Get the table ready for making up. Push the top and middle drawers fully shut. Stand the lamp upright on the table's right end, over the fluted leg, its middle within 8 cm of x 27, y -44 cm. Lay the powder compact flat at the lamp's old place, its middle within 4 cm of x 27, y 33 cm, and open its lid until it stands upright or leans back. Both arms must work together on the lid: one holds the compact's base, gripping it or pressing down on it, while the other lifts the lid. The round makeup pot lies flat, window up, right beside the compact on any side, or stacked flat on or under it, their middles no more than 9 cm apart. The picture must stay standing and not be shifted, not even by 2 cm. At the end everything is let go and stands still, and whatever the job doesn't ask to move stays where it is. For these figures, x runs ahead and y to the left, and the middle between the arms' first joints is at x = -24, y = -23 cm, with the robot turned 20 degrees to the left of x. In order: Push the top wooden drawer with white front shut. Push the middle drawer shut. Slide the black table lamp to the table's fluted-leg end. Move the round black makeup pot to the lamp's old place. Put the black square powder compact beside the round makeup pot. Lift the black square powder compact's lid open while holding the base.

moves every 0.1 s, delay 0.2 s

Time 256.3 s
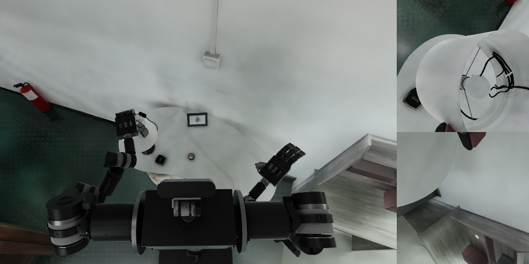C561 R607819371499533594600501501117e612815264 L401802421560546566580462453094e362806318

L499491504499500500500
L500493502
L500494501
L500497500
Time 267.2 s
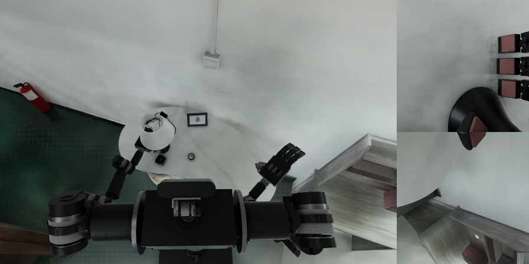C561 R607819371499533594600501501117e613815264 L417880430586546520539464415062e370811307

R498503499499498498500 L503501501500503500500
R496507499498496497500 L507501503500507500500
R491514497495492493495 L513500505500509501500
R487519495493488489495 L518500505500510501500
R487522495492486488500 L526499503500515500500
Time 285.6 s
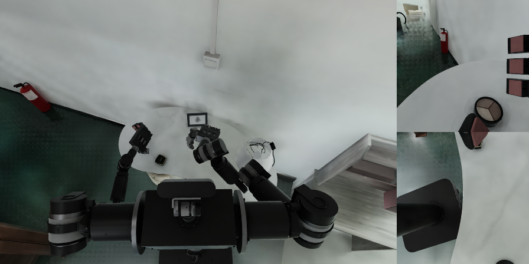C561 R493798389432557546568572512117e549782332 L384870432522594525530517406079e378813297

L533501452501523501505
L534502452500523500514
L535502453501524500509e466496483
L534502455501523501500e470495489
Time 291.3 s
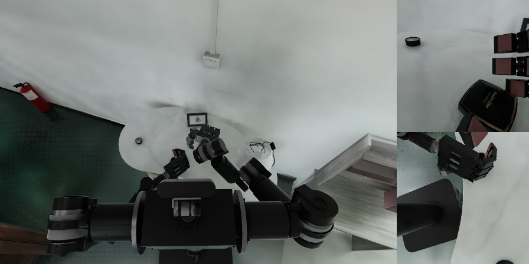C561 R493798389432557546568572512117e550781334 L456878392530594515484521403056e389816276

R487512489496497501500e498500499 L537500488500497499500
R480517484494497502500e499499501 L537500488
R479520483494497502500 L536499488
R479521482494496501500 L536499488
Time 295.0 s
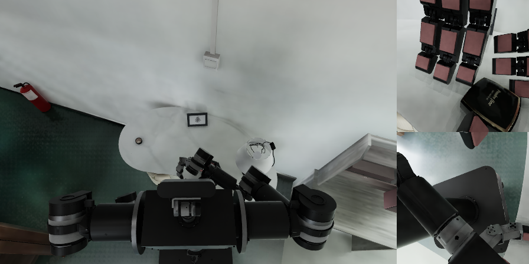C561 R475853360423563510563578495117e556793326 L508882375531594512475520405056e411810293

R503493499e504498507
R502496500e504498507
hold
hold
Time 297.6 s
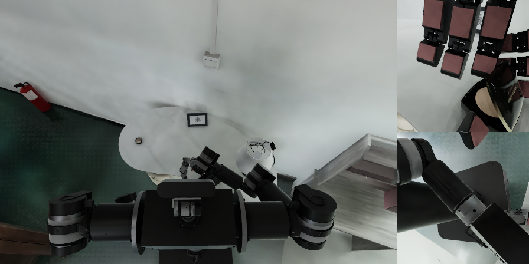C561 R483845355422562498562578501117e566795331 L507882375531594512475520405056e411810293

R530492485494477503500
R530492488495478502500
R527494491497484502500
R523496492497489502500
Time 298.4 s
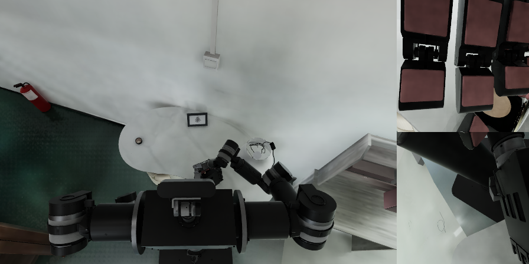C561 R506840344432556453552582522117e587799335 L507882375531594512475520405056e411810293

R503498499
R495497503
R488492506
R483487509
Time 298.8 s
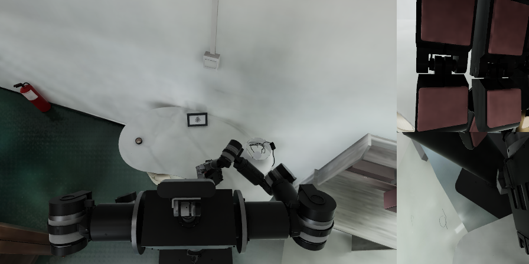C561 R508839344433555450552583522117e589799335 L507882375531594512475520405056e411810293

R484474509
R488463509
R492454510501501501500
R495448511e477479513
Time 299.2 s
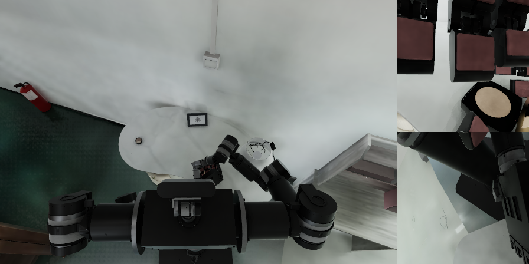C561 R502831347433555450552582522117e582794339 L507882375531594512475520405056e411810293

R498450511504504501500e479482508
R500452510507509502500
R505459512509511502500
R507465512510512502500
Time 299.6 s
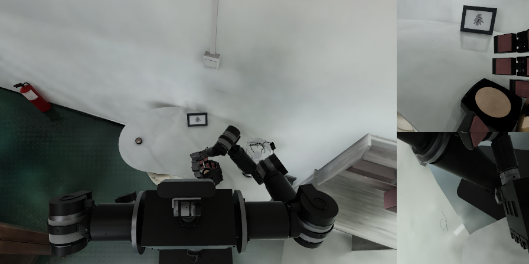C561 R501807352429557459553582522117e573785345 L507882375531594512475520405056e411810293

R505477508508509501500e490495499
R502487506505505501500e489501494
R500494501502502501500
hold
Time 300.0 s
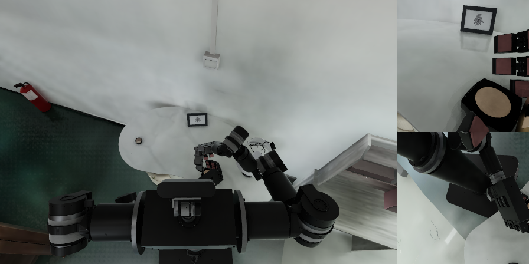C561 R503796356423559476554581524117e571781348 L507882375531594512475520405056e411810293

hold
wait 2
L498497501
L496494502
L484491508500498499500
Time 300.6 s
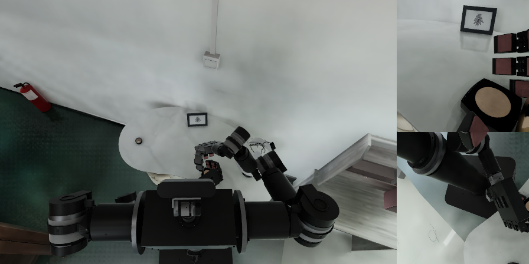C561 R503796356423559477554580525117e570781348 L507881375531594512475520405056e410810292

L473489514500497499500
L460495523499494500500
L450499530499492500500
L446500533499492499500
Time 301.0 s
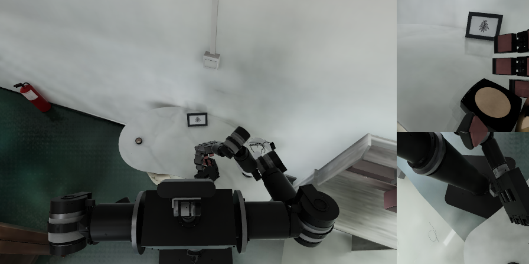C561 R503796356423559477554580525117e570781348 L499877380531594514478521405056e406812286

L445500534500492500500
L445500534500492501500
L445500534500492500500
L445500535500492500500e478504512
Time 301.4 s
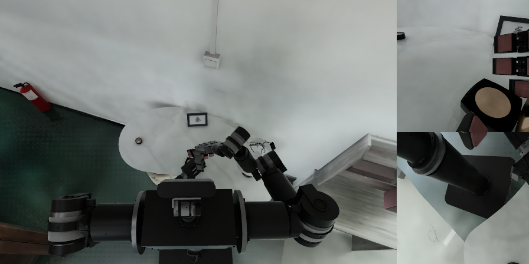C561 R503796356423559477554580525117e570781348 L472877396528594517491520402057e399814284

L445500536500492500500
L445498536502492501500
L445499535501492500500
L446499535500492500500
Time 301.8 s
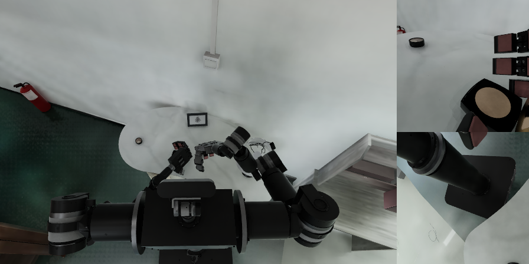C561 R503796356423559477554580525117e570781348 L448877410526594521503521402057e391815290

L445498536500492501500e483497520
L446498536500492500500
L445498536501493501500
L449499534500493501500
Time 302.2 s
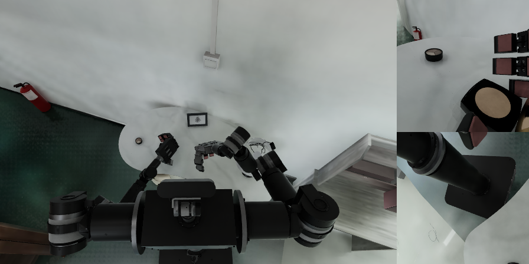C561 R503796356423559477554580525117e570781348 L423877425524594523515520403057e381814299

L452500532500493500500
L465503523501495500500e467489530
L475504517
L485508509500499500500
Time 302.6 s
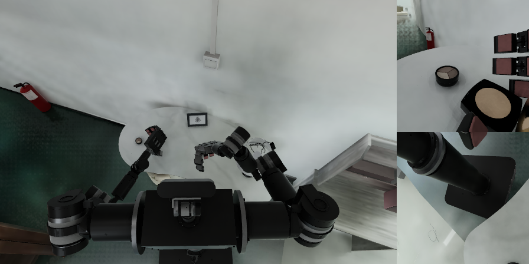C561 R503796356423559477554580525117e570781348 L404878437521594526525521405056e370811310

L490507506
L496505503
L498503502
L499502501
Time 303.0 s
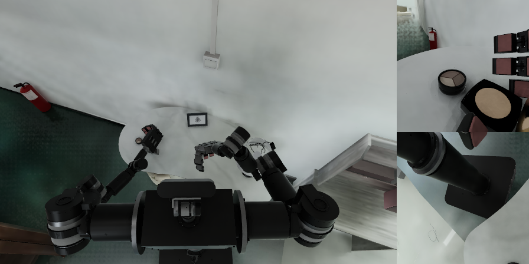C561 R503796356423559477554580525117e570781348 L399881440521594526526521406056e363807318

Le504502497
Le505503496
hold
hold
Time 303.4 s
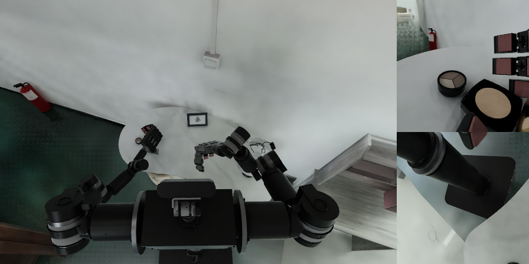C561 R503796356423559477554580525117e570781348 L398882440521594526526521406056e363807318

hold
hold
hold
hold
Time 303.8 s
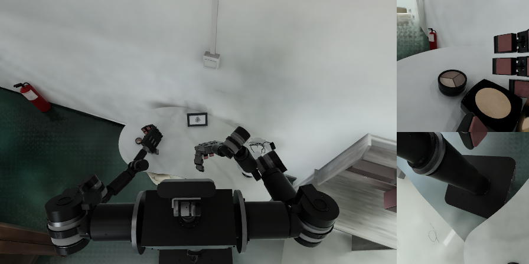C561 R503796356423559477554580525117e570781348 L399882440521594526526521406056e364807318

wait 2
L500499499500500500506
L500499499500500500506
L500499498500500500517
L500497496500500500517
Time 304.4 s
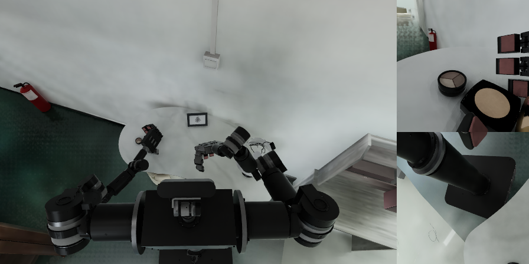C561 R503796356423559477554580525117e570781348 L399881440521594526526521406062e364808317

L501490496500500500514e509508483
L502485497500500500510
L506476496500498499500
L502481496499497499500
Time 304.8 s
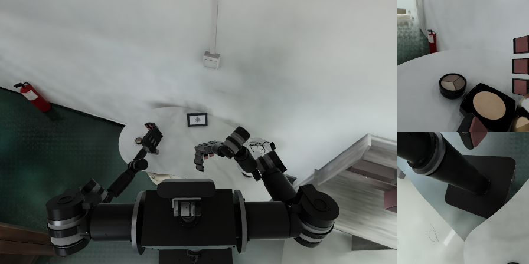C561 R503796356423559477554580525117e570781348 L399877439520594526525521405089e370810311

L501479493499495498500
L504461487500491500500
L504455479500486499500
L500464469500486499507
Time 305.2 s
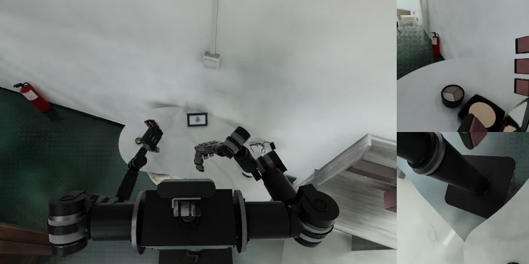C561 R503796356423559477554580525117e570781348 L401863436518594528532521408088e391811300

L494471462500488500507
L493484469499492499500
L494494479499495499500
L495498490
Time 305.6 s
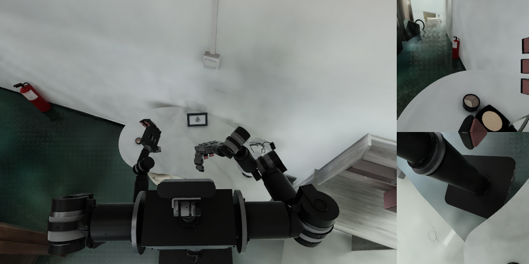C561 R503796356423559477554580525117e570781348 L401850423514594531547521414094e418805288

L496501497
L496502499
L496502499
L496501498
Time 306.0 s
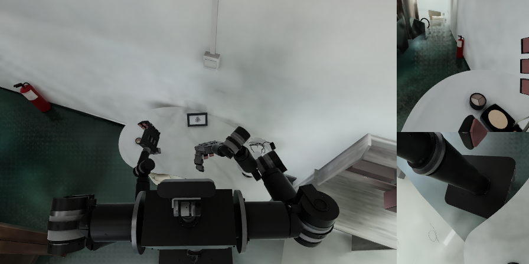C561 R503796356423559477554580525117e570781348 L401850421514594531549520415094e421803285

L496501498
L498501499
hold
hold
hold
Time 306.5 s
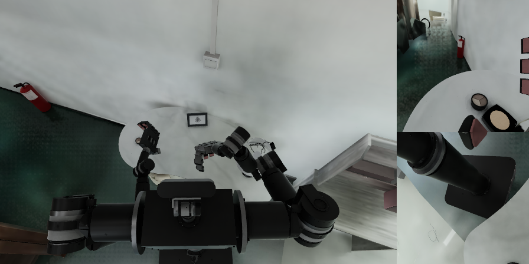C561 R503796356423559477554580525117e570781348 L400850421514594531549520415094e421803285

hold
hold
hold
hold
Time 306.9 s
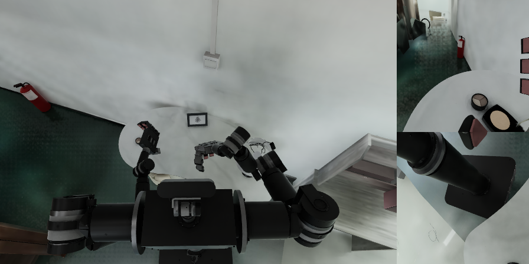C561 R503796356423559477554580525117e570781348 L400850421514594531549520415094e421803285

hold
hold
hold
hold
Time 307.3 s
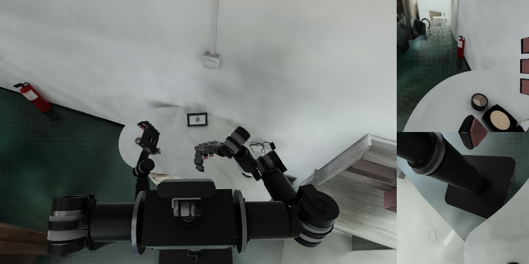C561 R503796356423559477554580525117e570781348 L400850421514594531549520415094e421803285

hold
hold
hold
hold
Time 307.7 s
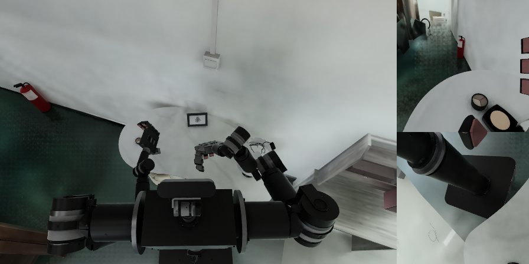C561 R503796356423559477554580525117e570781348 L400850421514594531549520415094e421803285

done
